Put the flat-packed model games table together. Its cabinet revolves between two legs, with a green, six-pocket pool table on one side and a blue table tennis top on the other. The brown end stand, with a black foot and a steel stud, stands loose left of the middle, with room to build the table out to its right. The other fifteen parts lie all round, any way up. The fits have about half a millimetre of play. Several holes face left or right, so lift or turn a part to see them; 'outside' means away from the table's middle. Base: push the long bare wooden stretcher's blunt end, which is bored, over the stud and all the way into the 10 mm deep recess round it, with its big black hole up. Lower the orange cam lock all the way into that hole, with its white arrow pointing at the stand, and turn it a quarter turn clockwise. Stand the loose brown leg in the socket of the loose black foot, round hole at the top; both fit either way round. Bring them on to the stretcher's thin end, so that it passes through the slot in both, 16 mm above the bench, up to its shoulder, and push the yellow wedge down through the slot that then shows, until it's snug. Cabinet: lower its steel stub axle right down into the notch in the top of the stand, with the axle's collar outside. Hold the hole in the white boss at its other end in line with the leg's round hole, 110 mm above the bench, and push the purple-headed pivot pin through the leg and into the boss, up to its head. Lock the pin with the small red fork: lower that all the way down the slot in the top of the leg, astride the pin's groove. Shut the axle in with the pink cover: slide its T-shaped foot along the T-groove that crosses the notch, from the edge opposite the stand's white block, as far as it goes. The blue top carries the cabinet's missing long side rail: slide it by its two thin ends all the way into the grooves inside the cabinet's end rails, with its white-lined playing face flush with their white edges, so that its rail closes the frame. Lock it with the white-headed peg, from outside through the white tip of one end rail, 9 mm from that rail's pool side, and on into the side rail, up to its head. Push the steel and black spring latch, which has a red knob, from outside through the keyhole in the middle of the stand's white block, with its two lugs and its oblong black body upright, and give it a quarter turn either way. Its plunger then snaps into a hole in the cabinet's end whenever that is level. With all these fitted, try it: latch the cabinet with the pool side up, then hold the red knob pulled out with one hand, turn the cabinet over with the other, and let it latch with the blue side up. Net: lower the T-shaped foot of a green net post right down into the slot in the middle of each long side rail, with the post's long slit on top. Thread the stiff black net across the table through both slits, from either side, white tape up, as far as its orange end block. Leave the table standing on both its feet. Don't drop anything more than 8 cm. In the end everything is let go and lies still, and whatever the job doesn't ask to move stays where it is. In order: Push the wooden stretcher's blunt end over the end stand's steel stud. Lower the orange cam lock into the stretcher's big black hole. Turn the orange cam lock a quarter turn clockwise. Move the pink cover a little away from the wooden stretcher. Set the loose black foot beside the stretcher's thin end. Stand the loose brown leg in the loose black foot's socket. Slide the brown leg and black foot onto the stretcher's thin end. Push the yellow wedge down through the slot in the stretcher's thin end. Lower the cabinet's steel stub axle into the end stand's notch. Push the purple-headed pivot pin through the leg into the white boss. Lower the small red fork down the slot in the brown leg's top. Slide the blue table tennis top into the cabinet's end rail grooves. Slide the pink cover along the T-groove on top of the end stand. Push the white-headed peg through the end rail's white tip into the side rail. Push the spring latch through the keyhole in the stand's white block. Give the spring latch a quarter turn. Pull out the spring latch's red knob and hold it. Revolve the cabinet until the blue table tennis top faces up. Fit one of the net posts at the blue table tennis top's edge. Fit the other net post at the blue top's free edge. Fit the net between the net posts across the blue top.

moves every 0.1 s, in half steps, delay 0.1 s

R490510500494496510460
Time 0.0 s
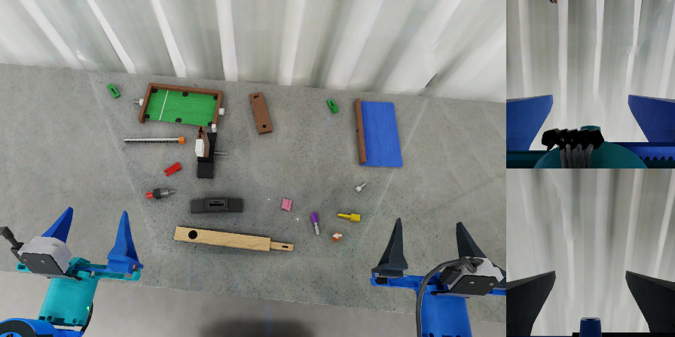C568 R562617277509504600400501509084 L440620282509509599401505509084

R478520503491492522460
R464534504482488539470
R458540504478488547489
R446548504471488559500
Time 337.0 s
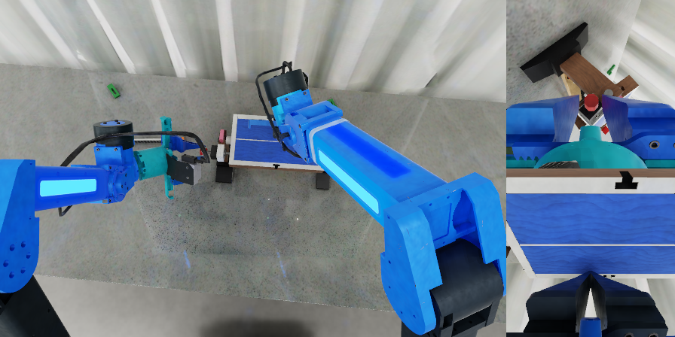C568 R518656341505584555400500508000 L472662327575550543506430571025

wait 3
R498500500
R500500502
R500502502
R500502502498500498500
R500504502496500500500
R500508502
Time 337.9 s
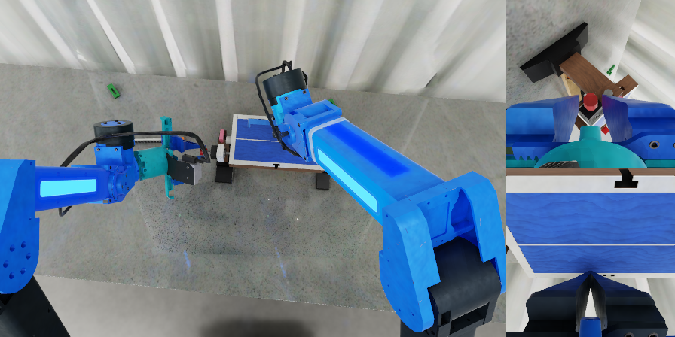C568 R518656342505584555400500508000 L472662327575550543506430571025

R500508500496500500500
R502508500494500498500
R502508500
R502510498
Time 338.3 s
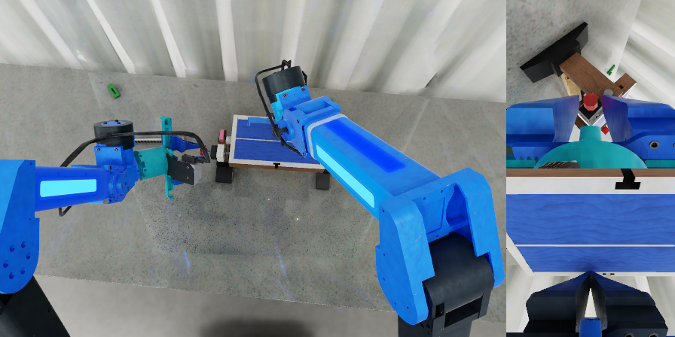C568 R518657342505585553400500508000 L472662327575550543506430571025

R500508498
R500504498
hold
hold
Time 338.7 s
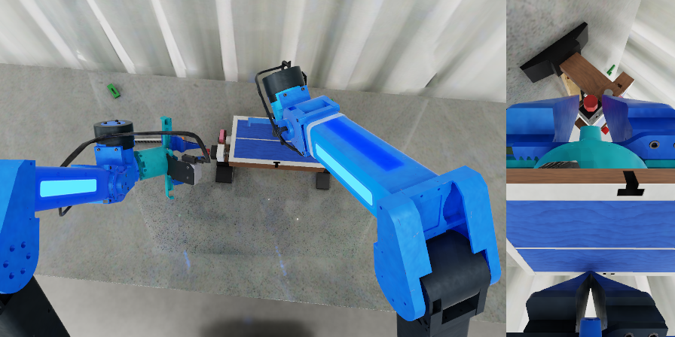C568 R518658342505585552400501508000 L472662327575550543506430571025

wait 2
R500484490 L484490493
R499464480 L469480483
R516454463502502504500 L454486496492490500500
R530448455506506506500 L450496508484480501500
R564464443515512511500 L440512537472458499500
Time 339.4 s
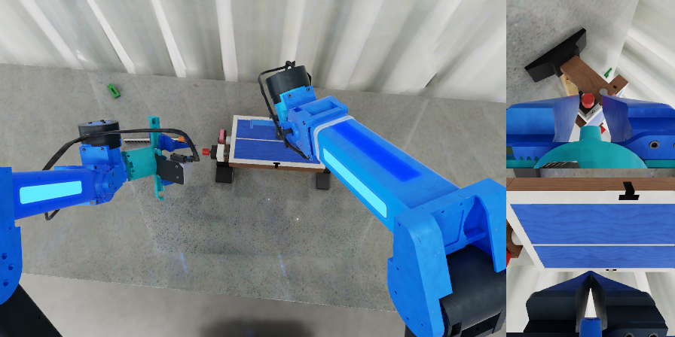C568 R521652336505585552400500509000 L464660327571553546502433574025

R593474436523518517500 L431522561464440500500
R609476435529520519500 L425528571464428496500
R603470439533520521500 L423534569466422492500
R596470444531518519500 L423532569471420487500
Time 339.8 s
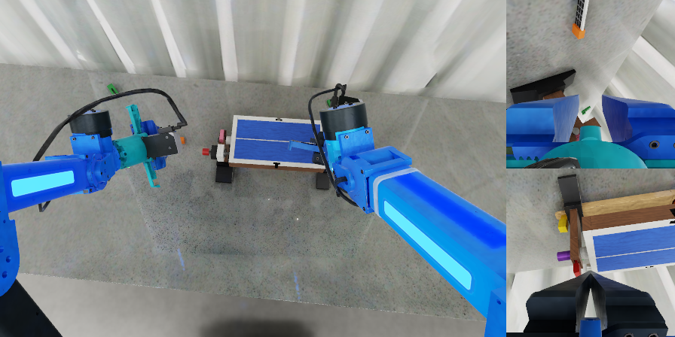C568 R539649323504580560403490520000 L453663337553562558474447581025

R594470444529518519500 L423528573477420487500
R580474452527514515500 L423526573485420483500
R564476461523510513500 L423526571489418482500
R547480472518506509500 L423526571495418480500
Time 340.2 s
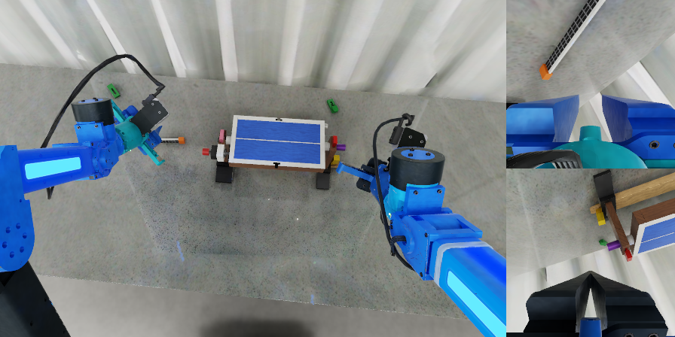C568 R557646311505570571408476530000 L440669350525568569433461563025

R537482476516504505500 L421524570501418478500
R519486487510502502500 L425524569507420476500
R506488498506500500500 L427524569511420475500
R500490502 L429522567515420477500
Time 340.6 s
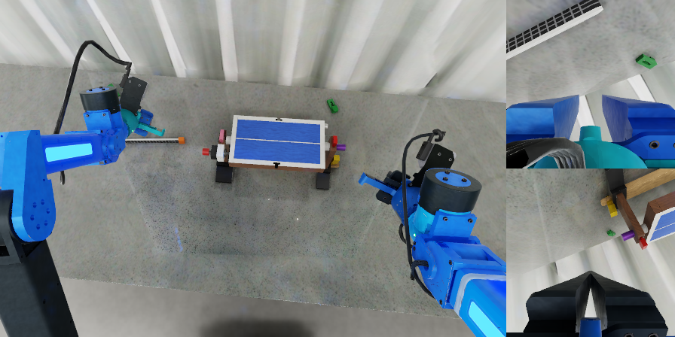C568 R563645307505566575410470532000 L425674363497566575407471521025

R500490502 L427522565519422477500
R498490502 L429524559523426477500
R498490502 L430526553525430477500
R500494502 L442522543523440481500
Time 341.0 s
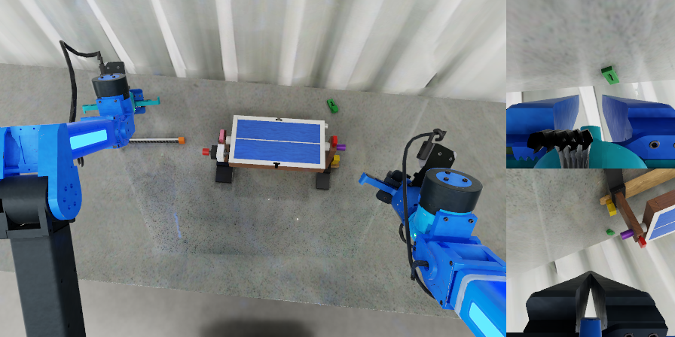C568 R563644307504566575410470532000 L413677376469559575405485473025

L451518534521450485500
L461514526518462489500
L469516519514468491500
L480512509508482496500
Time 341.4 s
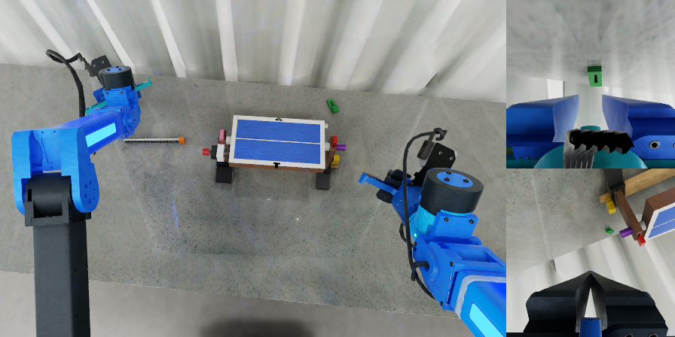C568 R563644307504565576410470531000 L405680383453553571416499445025

L490510500502492500500
L494506498
L494506498
L494506498
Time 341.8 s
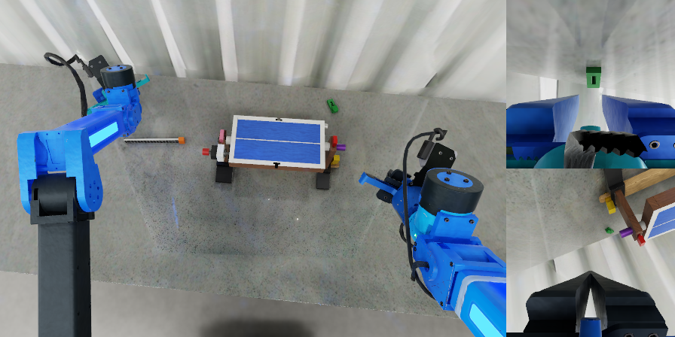C568 R563644307504565576410470531000 L404680384451552570419501442025

L494506498
L496504500
hold
hold
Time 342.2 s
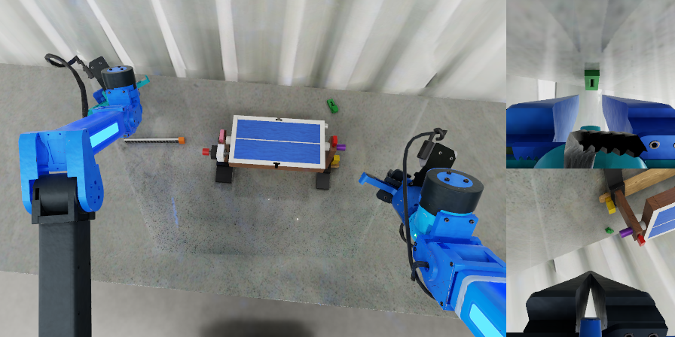C568 R563644307504565576410470531000 L403681383450552569419501441025

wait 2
L494506506
L491510512
L491514512
L490516510
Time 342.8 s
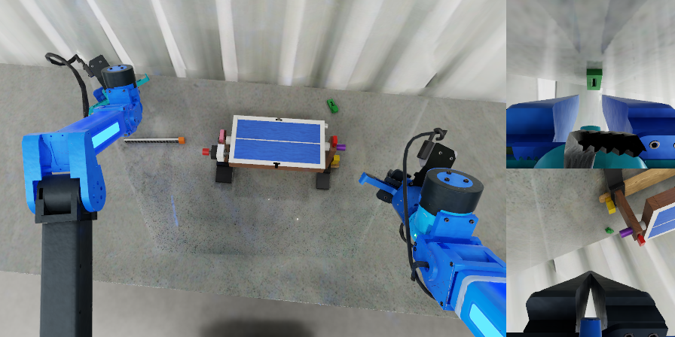C568 R563644307504565576410470531000 L402682385449551570420501441025

L492514510
L496512508
L496512508
L496512510
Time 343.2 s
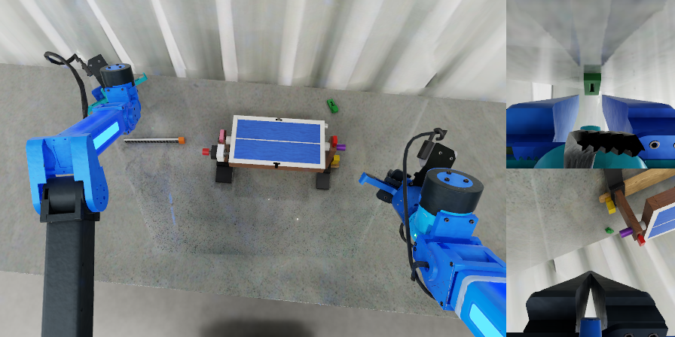C568 R563644307504565576410470531000 L400683387448550569420501440025

L496512508
L500510504
L502506500
L504504500
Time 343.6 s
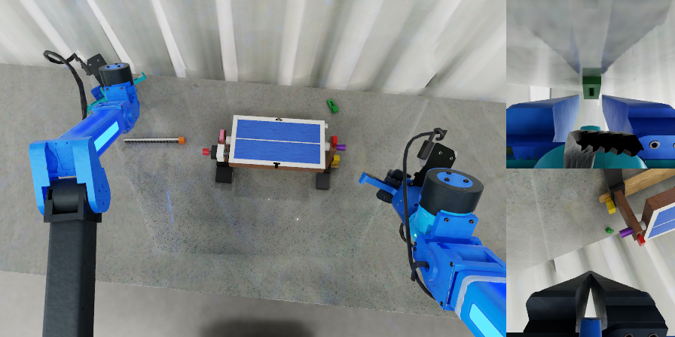C568 R563644307504565576410470531000 L399685389448551569420501440025

L504504500
L504504500
L504504500
L504504500
hold
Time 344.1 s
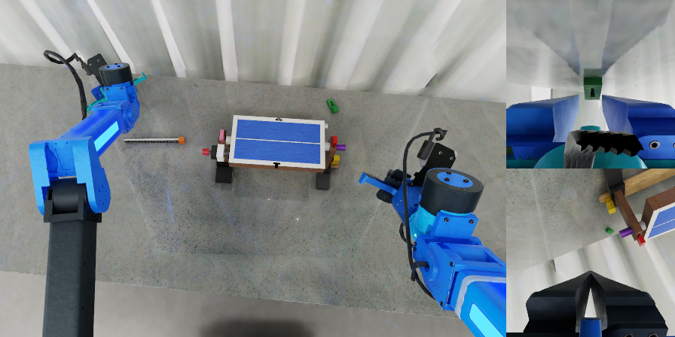C568 R563644307504565576410470531000 L400685389449551569420501441025

hold
hold
L500500500500500500483
L500500500502500500483
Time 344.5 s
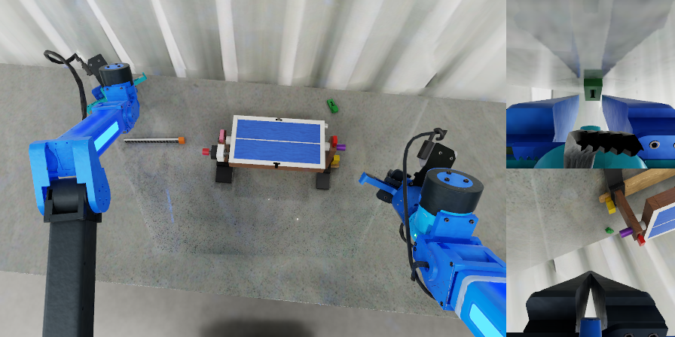C568 R563644307504565576410470531000 L400685389450551569419501441017

L500500500502500500491
L500500500500500500493
L500500500500500498493
L500500500500500498493
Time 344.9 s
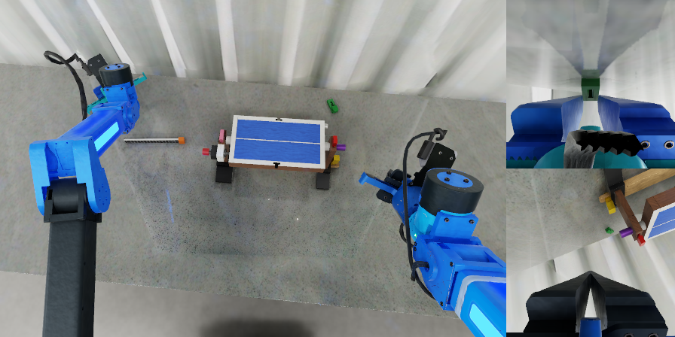C568 R563644307504565576410470531000 L400685389450551570419501441015

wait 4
R482496505502488496525 L500482498
R466494507504478492525 L500462498
R443490515509464488517 L518444489498500494490
R429488519511456483500 L535432482495498488490
R409488522515444477500 L567432467489500476490
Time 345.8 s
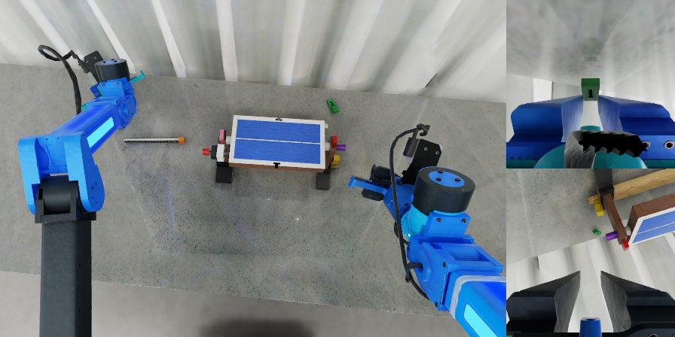C568 R556643309496562578405474516024 L401680386451555567420501441015

R397484525521436471500 L596440452485500467490
R389478529527430471500 L608446441480500461490
R387476529531430471500 L605448437478500459490
R385478529533430471500 L603450433478500459490
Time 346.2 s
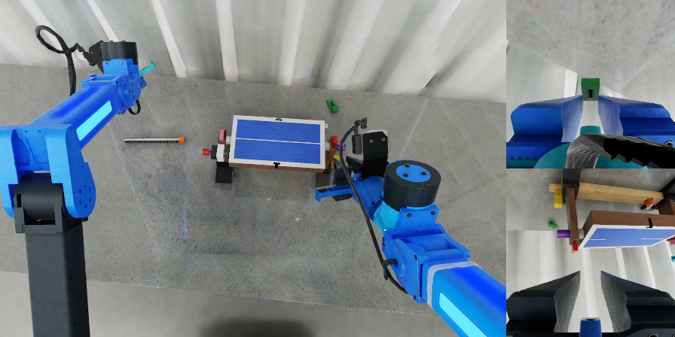C568 R537641313473555579404491474024 L418668377465572560420511441015

R385478527535432470500 L603452431476498459490
R391478525537436472500 L607456433476498459490
R397480521537440476500 L609456431476498459490
R413484518533450481500 L609454433476498459490
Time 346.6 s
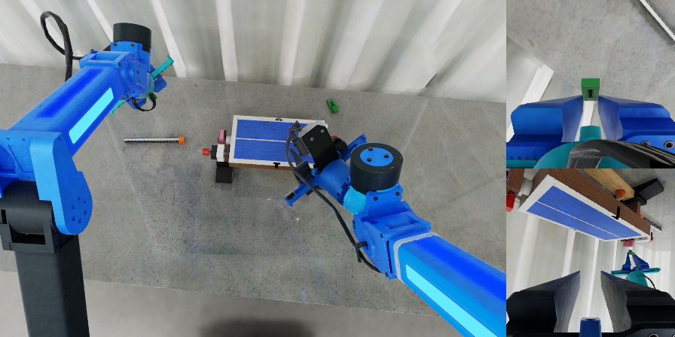C568 R516637318449545573424516438024 L438660364486587547425522438015

R425488513529458485500 L609454433478500459490
R442492511523466487500 L609458433478500459490
R452494508520472491500 L611462431476500459490
R472496503512484495500 L613468431474500457490
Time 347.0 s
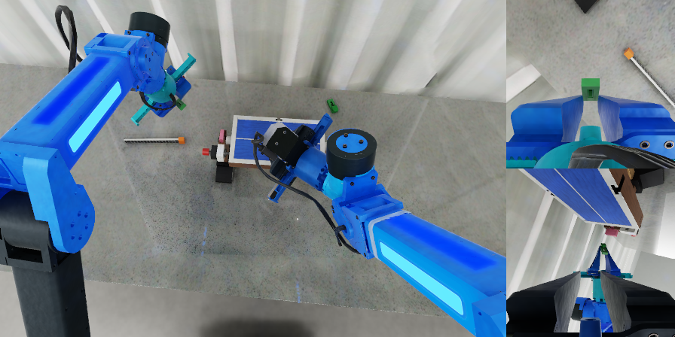C568 R504635321436538566443535425024 L459652351511594532432531433015

R486500499504492498500 L613468431476500457490
R494502500 L609468435478498459490
R494502500 L605472437478498461490
R496504498 L588478448481500467490
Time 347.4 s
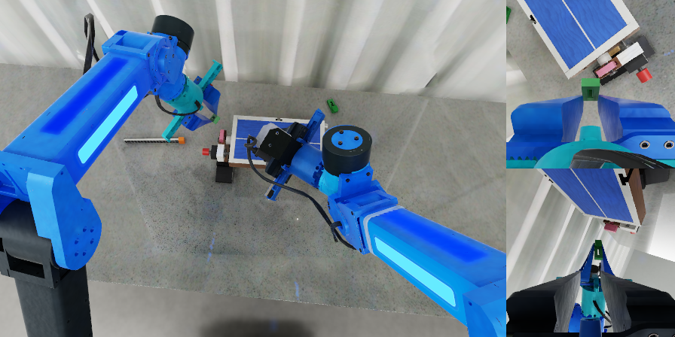C568 R501634321433537565448539424024 L480648338536592517441536427015

R496506496 L572480457485500473490
R496504498 L555484470491500478490
R498504498 L547484478493500482490
L528488491500500490490
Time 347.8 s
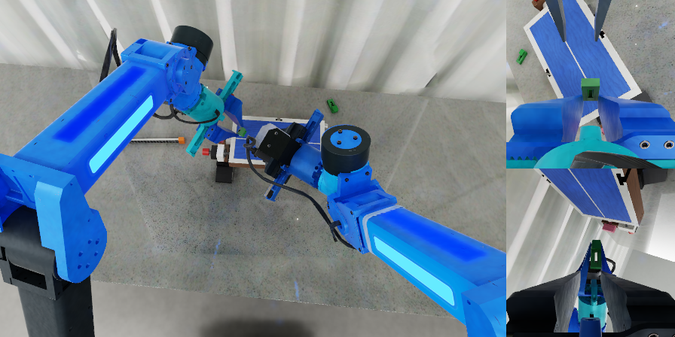C568 R501635321433537564448538424024 L493645329551586506448537423015

L512490499
L502492506
L502494506
L500494506
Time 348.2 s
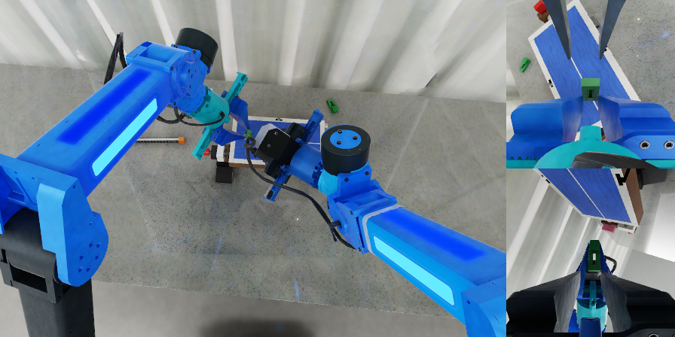C568 R501635321433537564448538423024 L495645328553585505449537422015

L500494506
L500494504
L500498504
hold
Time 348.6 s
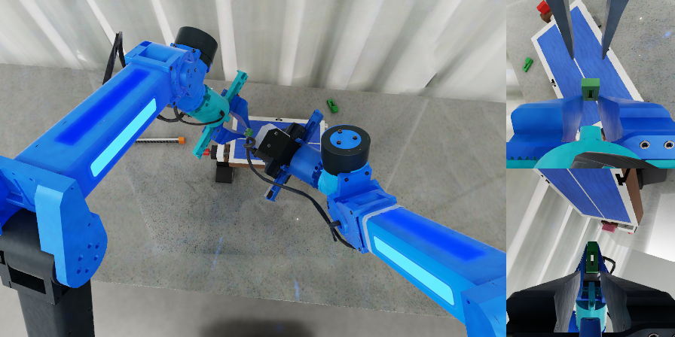C568 R501635321433537564448538423024 L495644328554584507449538423015

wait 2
R494504506
R488510511502496500500
R485508513
R485504513
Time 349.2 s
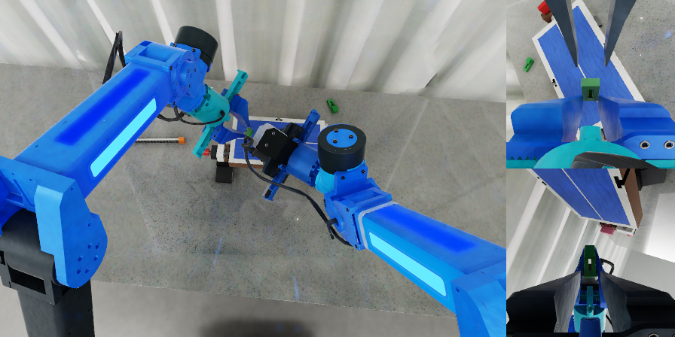C568 R500637322432538563449537423024 L495644329554584507449539423015

R487500513
R491502512
R493502514
R491502514
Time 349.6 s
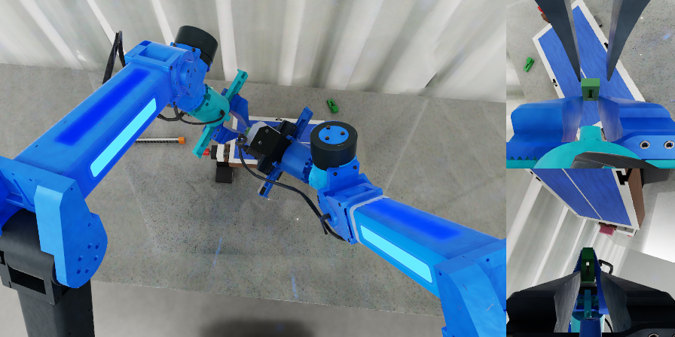C568 R497638323431537562450538422024 L495644329554584507449539423015

R493502512
R496502508
R500500506
R502498504
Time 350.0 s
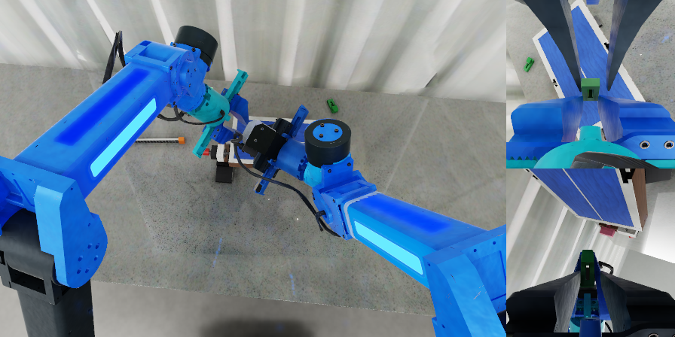C568 R496638325431537562450538422024 L495644329554584507449539423015

R502496504
R502498504
R502496504
hold
hold
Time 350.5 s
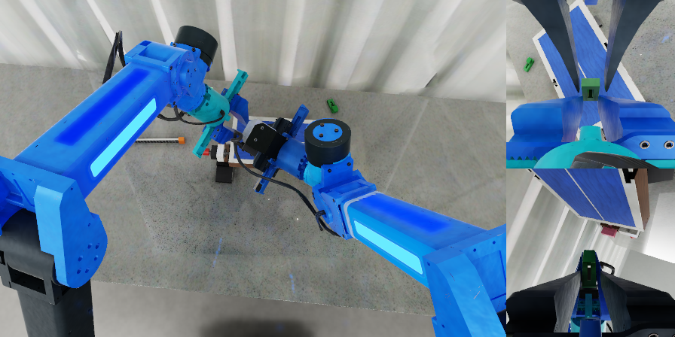C568 R496638325432537563450539423024 L495644329554584507449539423015

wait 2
R500500500500500500483
R500500500500500500483
R500500500500500500491
R500500500500500500493
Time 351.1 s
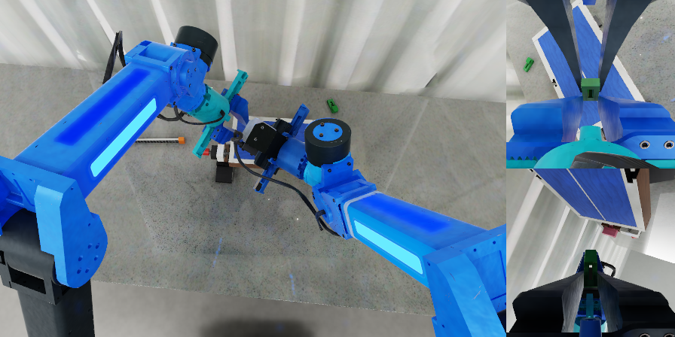C568 R496638325432537563449539423015 L495644329553584507449539423015

R500500500500500500493
R500500500500500500493
hold
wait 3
L500500500500500500514
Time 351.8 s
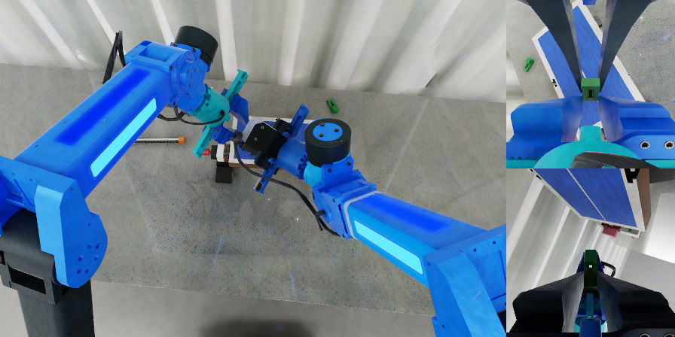C568 R496638325432537563449539423015 L495644329553584507449539423016

L500500500500498500509
L500500500498500500505
hold
L500500496
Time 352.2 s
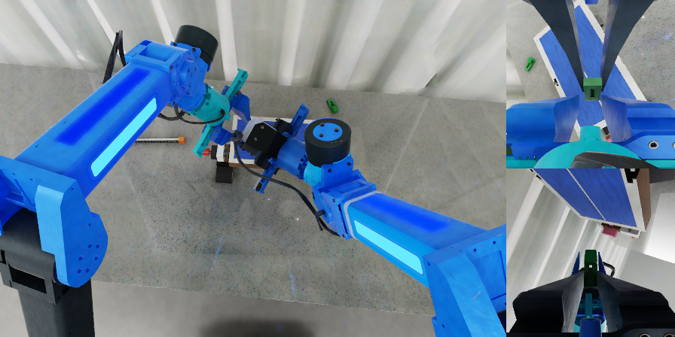C568 R496638325432537563449539423015 L495644329554584507449539423024

hold
hold
hold
hold
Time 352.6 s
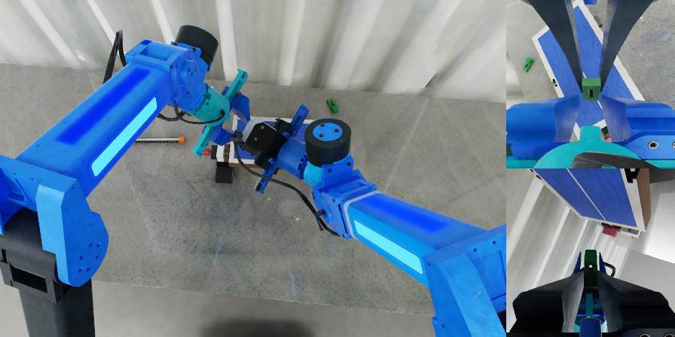C568 R496638325432537563449539423015 L495644329553584506449538423024

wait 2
L488482499
L478466497
L452462490506494506500
L431462483512488509500
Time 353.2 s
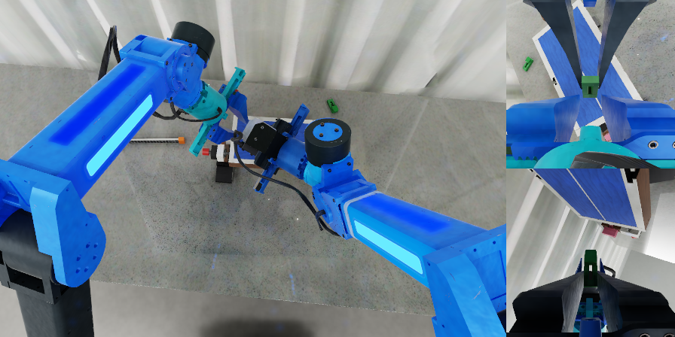C568 R496638325432537563449539423015 L493641328553585506449537422024

R504498506492510502490 L403474476523480519500
R511496514482518505490 L383484473529476527500
R517492521472530505490 L371484474531472531500
R521492525466538507490 L371484474533470531500
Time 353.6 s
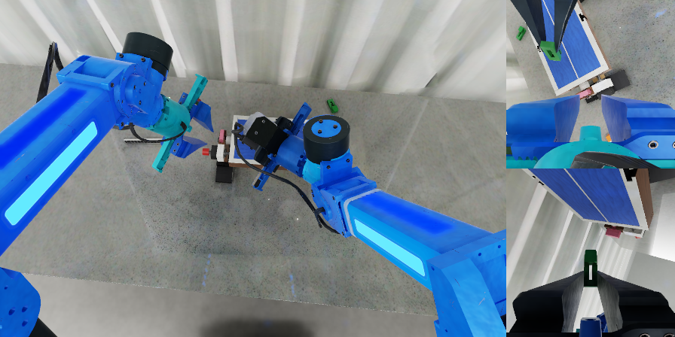C568 R497637327436540565443533424015 L474637321540589522454540421024

R527498531458550508490 L375484473533472531500
R534504537452560510490 L379484475531474531500
R540514540452568510490 L397484482527478525500
R542528542454572508490 L413484484523482521500
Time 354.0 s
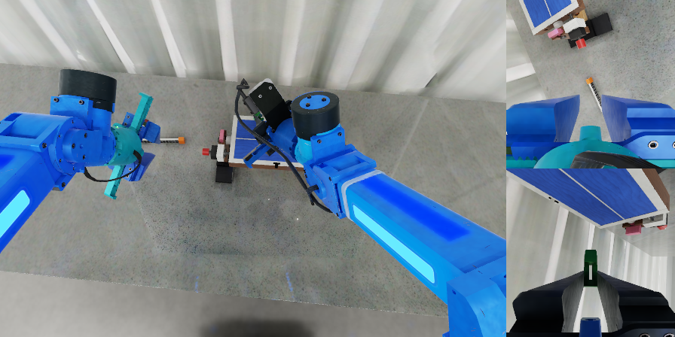C568 R501635334455554571420512441015 L451635314517588543460546421024

R542548538460574506490 L433486489519486517500
R542554536466574503490 L446488490517488515500
R537552530476564503490 L468492497510494510500
R533548525484556501490 L484494503506498506500
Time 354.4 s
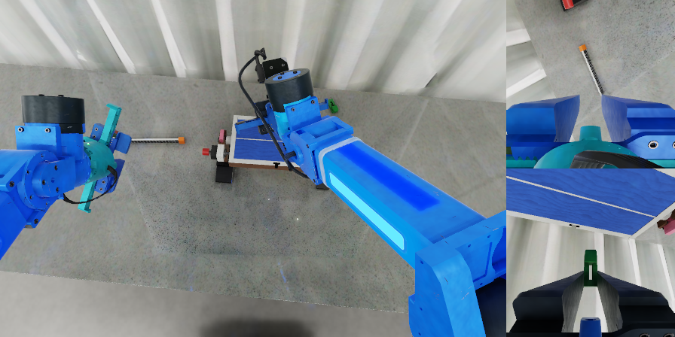C568 R508642343485569571402500480015 L440633311505585552462550422024

R527540521490544500490 L494494504
R521534517494536498490 L496494502
R514520509496522498490 L496496502
R508510502498510498490 L496496502
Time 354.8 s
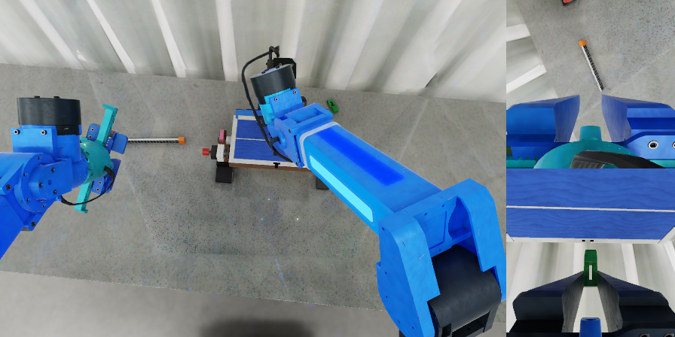C568 R512648347503574568400499505015 L439633311503585553462550422024

R504504500 L498496502
L498496500
hold
hold
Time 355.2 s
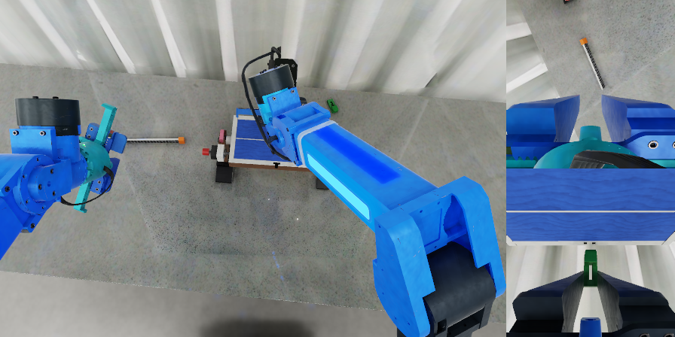C568 R512649347505574567400499508015 L439632312503584554462551423024

hold
hold
hold
hold
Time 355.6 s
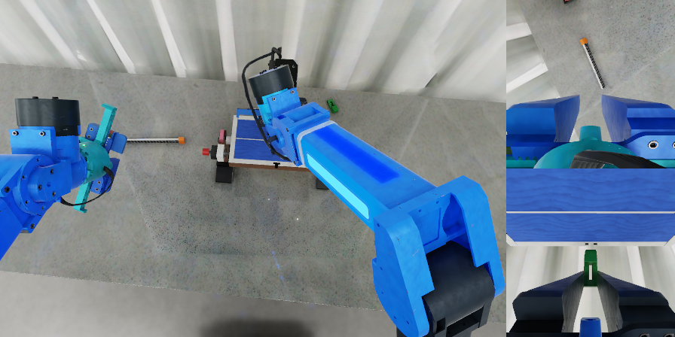C568 R513649347506574567400500508015 L439632312503584554462551423024

hold
R498502500
R498504498500498500490
R498504496502496500490
R498506496
R498502496
R496496500
R498496498
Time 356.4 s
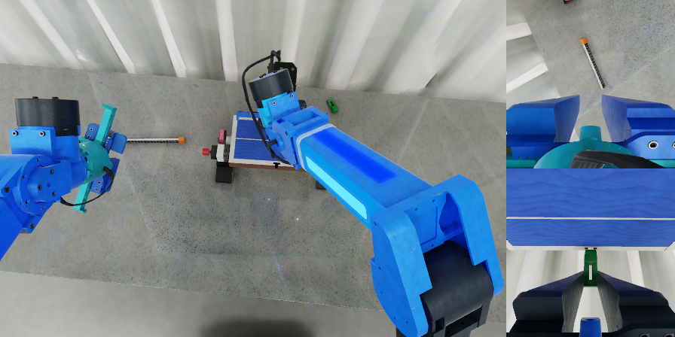C568 R513650347505573568400500508015 L439632312503584554462551423024

R498496498
hold
hold
hold
hold
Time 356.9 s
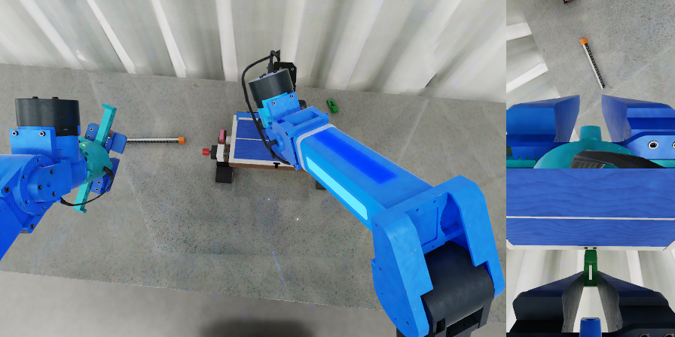C568 R513650347505573568400500507015 L439632312503584554462551423024

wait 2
R500504500
R500506500
R500508500500498500490
R500510500
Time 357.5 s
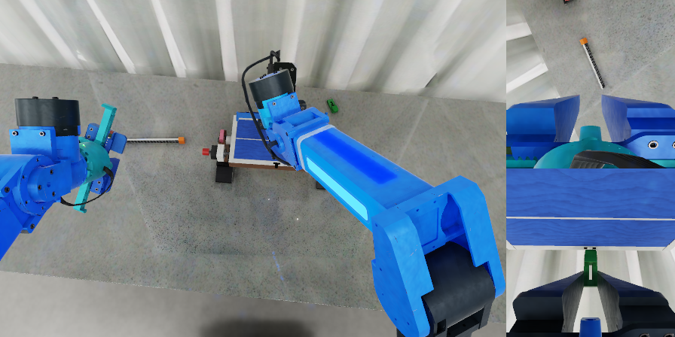C568 R512650346504573568400500506015 L439632312503584554462551423024

R500512500
R502512500498498500490
R502512500
R502510500
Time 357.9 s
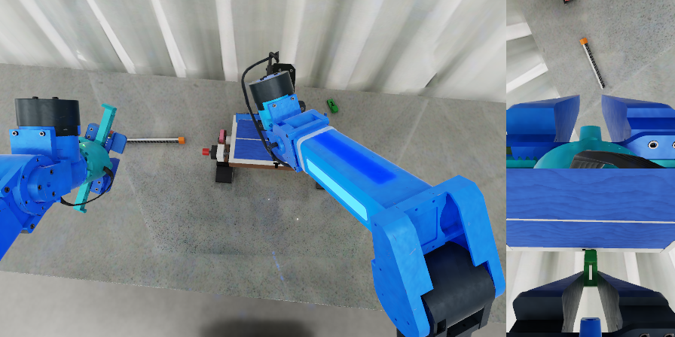C568 R512651346503573568400500505015 L439632312503584554462551423024

R504510500
R504510500
R504510500
R502508500
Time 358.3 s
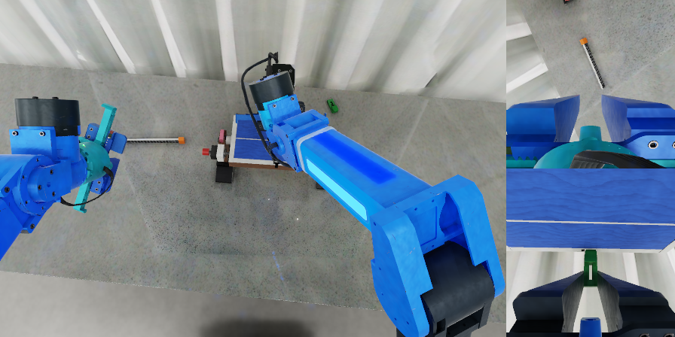C568 R512651346503573568400500504015 L439632312503584554462551423024

R502504500
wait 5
R504502498
R508502498
R508502496
